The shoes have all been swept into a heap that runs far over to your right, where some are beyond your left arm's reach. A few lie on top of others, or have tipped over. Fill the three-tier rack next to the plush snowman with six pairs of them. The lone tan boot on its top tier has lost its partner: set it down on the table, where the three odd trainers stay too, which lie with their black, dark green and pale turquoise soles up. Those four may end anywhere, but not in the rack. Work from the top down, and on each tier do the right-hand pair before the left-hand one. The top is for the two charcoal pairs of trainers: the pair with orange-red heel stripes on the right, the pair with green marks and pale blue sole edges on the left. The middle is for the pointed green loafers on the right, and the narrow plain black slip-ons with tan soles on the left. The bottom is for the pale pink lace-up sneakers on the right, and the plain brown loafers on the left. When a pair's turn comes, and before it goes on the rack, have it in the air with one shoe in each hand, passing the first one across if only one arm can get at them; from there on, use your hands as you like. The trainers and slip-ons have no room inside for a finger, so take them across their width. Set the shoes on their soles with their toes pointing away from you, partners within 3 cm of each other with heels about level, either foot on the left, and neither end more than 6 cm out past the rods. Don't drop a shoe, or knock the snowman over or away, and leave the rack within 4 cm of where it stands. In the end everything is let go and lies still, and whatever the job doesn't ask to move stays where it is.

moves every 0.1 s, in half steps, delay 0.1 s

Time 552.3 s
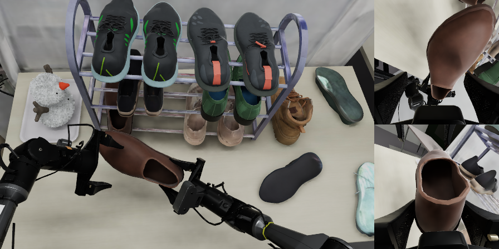C563 R505712321424526559539446575073 L468699318568573513527460588099

R548450523507518514490
R532462520504514512490
R522452520502512517490
R514440520503510523490
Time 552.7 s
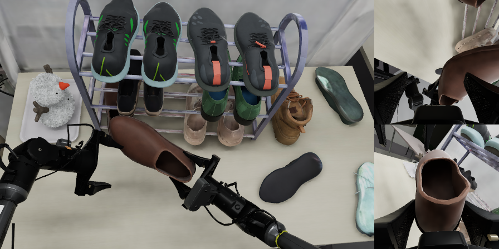C563 R510704324427518566549446569073 L468699318568573513527460588099

R511444517503510523490
R498428514505506527490
R488414508506502529490
R485418505506498529490
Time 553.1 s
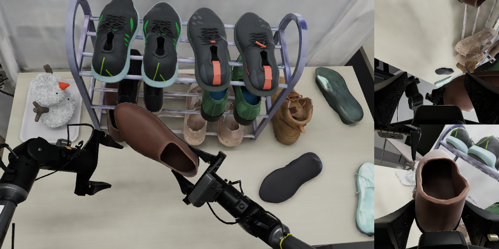C563 R511695326428508569558452565073 L468699318568573513527460588099

R476416497504492529490 L506508512505502502500
R466418490503488528490 L510518524511502504500
R466426486503488523490 L511520530513502504500
R457428477502484521490 L515536548522502507500
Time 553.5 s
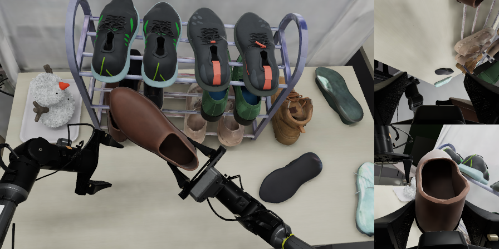C563 R507682325426495567562460567073 L468700320567573515527457586099

R451432469500480522490 L522552561528502511500
R461448475499484516490 L519548551522502509500
R476468488500490509490 L519554551524502512500
R489486496 L519560555528502515500
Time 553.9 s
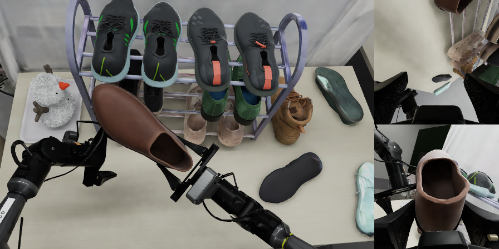C563 R501674322421488561561465572073 L471705328563573525531447578099

R493494499 L517554547524502512500
R494494501 L513562552527502518500
R494496501 L512568554531502522500
R494496501 L510574555535504529500
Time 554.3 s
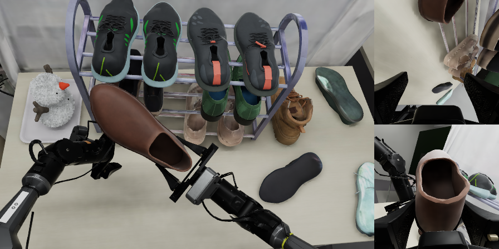C563 R501673321421488560560466572073 L473713337557574536538437568099

R496496500 L504576552536502531500
R496498500 L498572546533502535500
R496502500 L495568538531502536500
R498504501 L492562533530504537500
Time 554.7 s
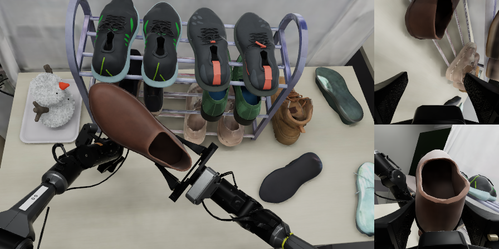C563 R500672321421487560560466572073 L474723344545574550550433555099

R498504501 L488560529529506539500
L485556523528506542500
L483554520527504545500
L480548514525504545500
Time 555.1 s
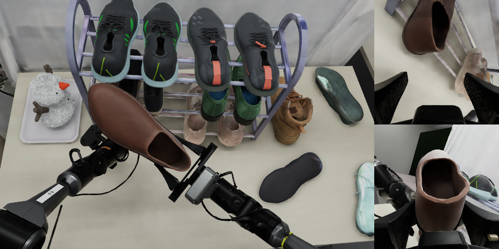C563 R500672321421487560560466572073 L473731349532573560566437541099

L477546512525504545500
L475540508522502543500
L479536506522504543500
L479530504519506542500
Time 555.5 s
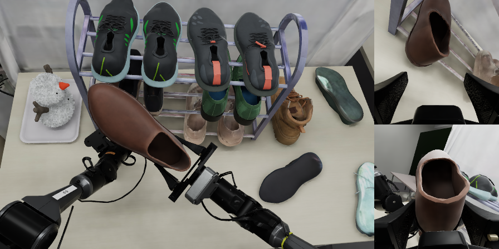C563 R500672321421487560560466572073 L470735351518570569579447532099

L479526502519504542500
L478524500518504540500
L479520497518504540500
L479518495518504540500
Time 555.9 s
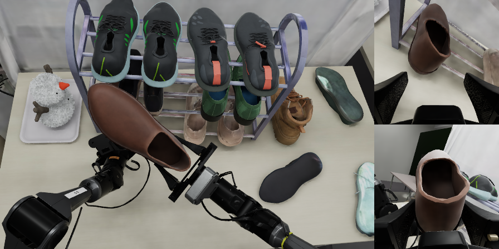C563 R500672321421487560560466572073 L468737352508564576589461524099

L479514495519504542500
L479510495519504542500
L481508494520504544500
L482504491520502544500
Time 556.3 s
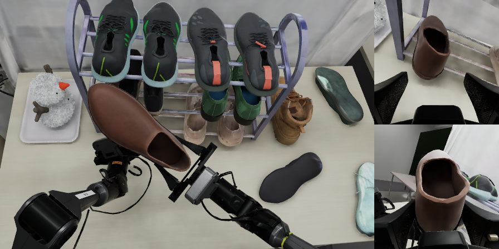C563 R500673321421487560560465572073 L467737353499556583596477517099

L482502491521502546500
L483500488518502545500
L483498488517502543500
L486502489511502530500
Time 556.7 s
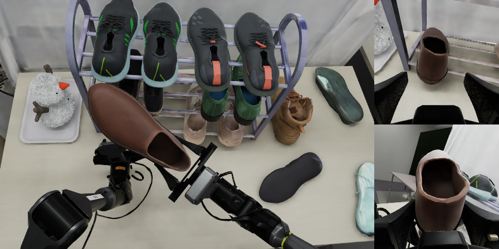C563 R500673321421488560560465572073 L466736352490545589599496513099

L487506491507500519500
L488508490503500510500
L491510491500500509500
L494510492499500507500
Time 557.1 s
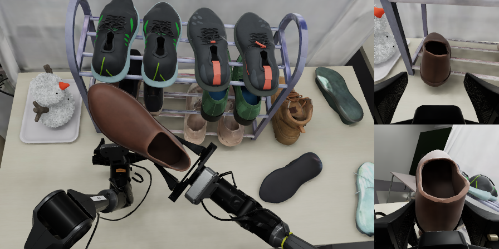C563 R500673321421488560560466572073 L465736352488542590599501513099

L494508492499500507500
L495508494501500506500
L496506496
L496502497
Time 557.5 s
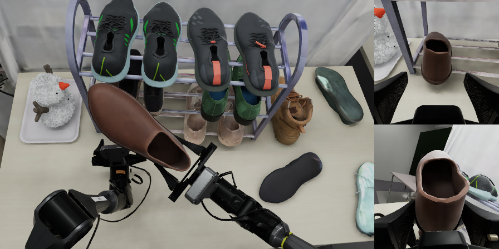C563 R500673321421488560560466572073 L464737351487542590599504513099

hold
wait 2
L499504512
L499510525501500497500
L498512537
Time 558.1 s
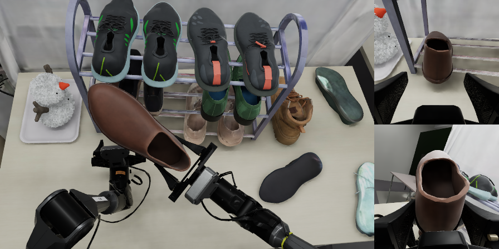C563 R500673321421488560560466572073 L464738351487542590599505512099

L501510547
L500512549501500493500
L500514549499500494500
L500514549
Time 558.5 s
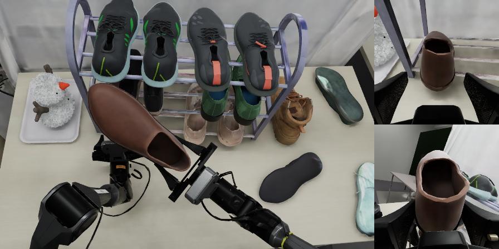C563 R500673321421488560560466572073 L463740358486541590599505513099

L500514549
L500514545
L499512543
L502508530
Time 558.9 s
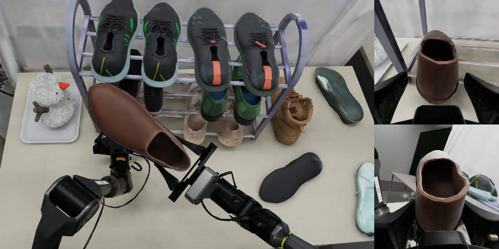C563 R500673321421488560560466572073 L463743365486542590599504513099

L503502519
L504500512501502497460
L505498509501502497460
L503498510501500497460
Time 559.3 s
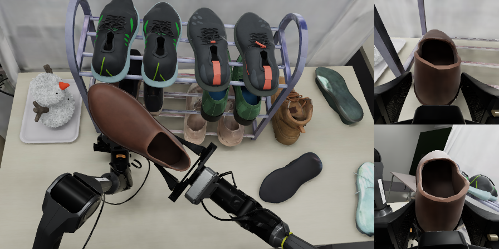C563 R500673321421488560560466572073 L463744366487542590599504512074

L502496508501500497460
L502496508501500497460
L501498506501500497460
L502498504499500498460
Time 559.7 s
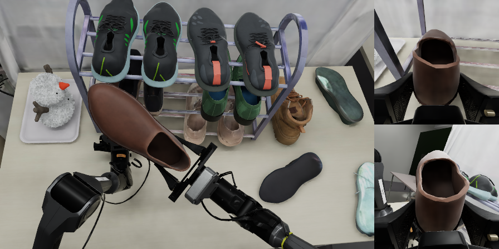C563 R500673321421488560560466572073 L463744367487542590599504513072

L501492502499502498490
L501486502
L501486502502506499490
L502486504502508499490
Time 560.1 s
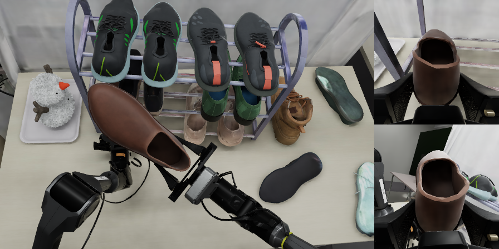C563 R500673321421488560560466572073 L463744367488542590599503512072

L502488504502510499490
L503488501502512499490
L503488501504512498490
L504488500504514498490
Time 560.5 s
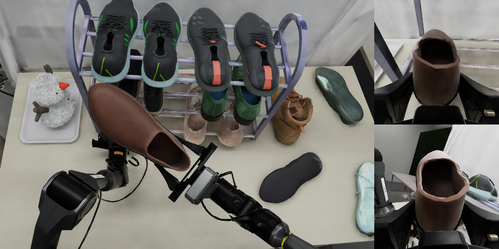C563 R500673321421488560560466572073 L462744369492542590600503507072

L506488499504514498490
L506488499504514498490
L506488499503512496490
L506488499503512496490
